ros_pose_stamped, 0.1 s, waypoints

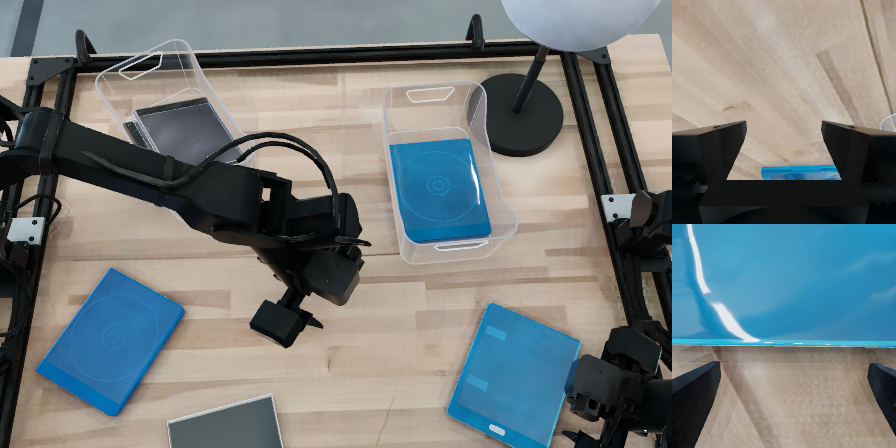R -228 -329 23, 14 28 -95, 88 -48 -1, 79. L -84 -6 55, -24 -38 -89, 84 -54 0, 65. Camera -309 -14 808, 41 -1 -91, -4 -100 -1
right_pose: {position: {x: -0.2283, y: -0.3292, z: 0.0229}, orientation: {x: -0.849, y: -0.505, z: -0.134, w: 0.084}}
right_gripper: {position: 0.0785}
left_pose: {position: {x: -0.0839, y: -0.0056, z: 0.0555}, orientation: {x: 0.852, y: 0.468, z: -0.205, w: 0.113}}
left_gripper: {position: 0.0648}

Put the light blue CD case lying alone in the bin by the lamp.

right_pose: {position: {x: -0.2255, y: -0.3228, z: 0.0165}, orientation: {x: -0.844, y: -0.512, z: -0.136, w: 0.081}}
right_gripper: {position: 0.0793}
left_pose: {position: {x: -0.0839, y: -0.0056, z: 0.0551}, orientation: {x: 0.851, y: 0.471, z: -0.204, w: 0.115}}
left_gripper: {position: 0.0659}
